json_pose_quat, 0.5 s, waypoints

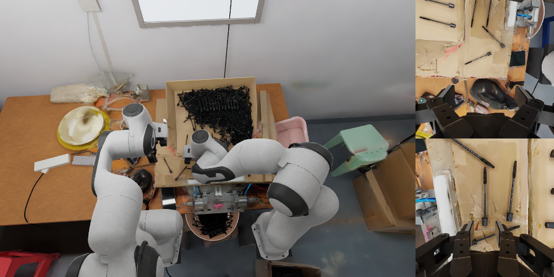R 306 56 192, -1 -1 -100, 99 -11 -1, 32. L 322 269 368, -3 -2 -100, -100 -3 3, 85. Camera -112 50 1322, 45 -2 -89, -6 -100 0
{"right": {"position": [0.306, 0.056, 0.192], "rotation": [0.001, -0.744, -0.668, 0.008], "gripper": 0.032}, "left": {"position": [0.322, 0.269, 0.368], "rotation": [0.017, 0.719, -0.694, -0.004], "gripper": 0.085}}

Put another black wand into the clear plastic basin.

{"right": {"position": [0.305, 0.057, 0.164], "rotation": [0.001, -0.744, -0.668, 0.002]}}
